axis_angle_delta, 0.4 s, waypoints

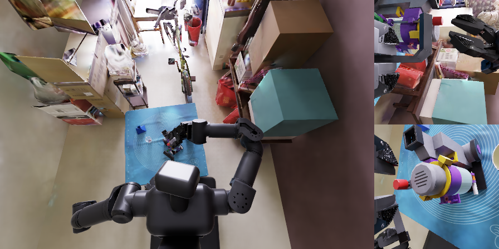R 335 76 309, -16 47 -87, -93 -36 -2, 32. L 180 96 226, 78 -61 -16, -61 -79 3, 12. Camera 74 -34 1341, 35 0 -94, -2 -100 -1

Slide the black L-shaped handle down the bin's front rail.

right position: 0.0 0.0 0.0; gripper: 3.3
left position: -2.0 -11.1 2.3; rotation: -0.24 -0.70 -0.67 21.4; gripper: 0.0
